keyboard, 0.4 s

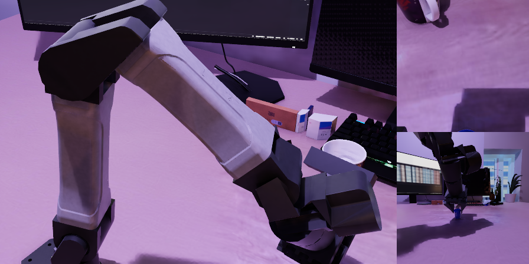R 176 575 530, 45 70 55, 76 2 -65, 35. Camera 611, 0 54 84, 100 0 0

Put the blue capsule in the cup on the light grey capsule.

> a2 r2 w1 x6
